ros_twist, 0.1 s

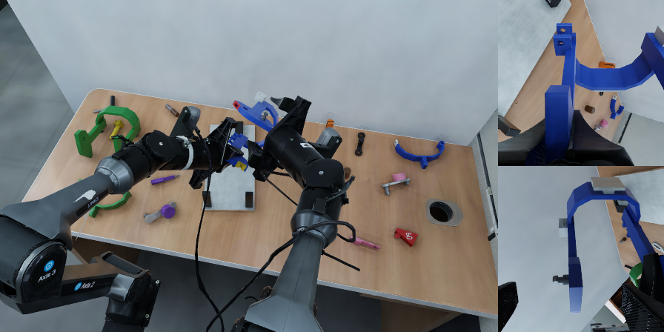R 297 -59 259, 77 51 -38, -59 36 -72, 90. L 287 1 162, 58 -51 -63, 50 -39 77, 10. Camera -178 -117 807, 56 11 -82, 20 -98 1

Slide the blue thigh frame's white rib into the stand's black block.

right_twist: {linear: {x: 0.000, y: 0.000, z: 0.000}, angular: {x: 0.00, y: 0.00, z: 0.00}}
right_gripper: {position: 0.091}
left_twist: {linear: {x: 0.037, y: 0.057, z: -0.013}, angular: {x: 0.24, y: -0.18, z: 0.17}}
left_gripper: {position: 0.000}
